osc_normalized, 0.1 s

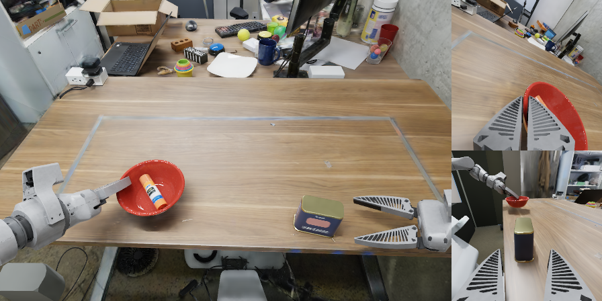R 462 -51 63, 25 90 -37, 97 -26 1, 93. L 542 513 86, 78 -37 -50, -9 -87 49, 9. Camera 145 244 632, 68 2 -73, 2 -100 -1

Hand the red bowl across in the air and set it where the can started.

[0.011, 0.040, -0.007, 0.000, 0.000, 0.000, -0.57, -0.003, -0.002, -0.033, -0.013, -0.001, 0.014, 1.00]
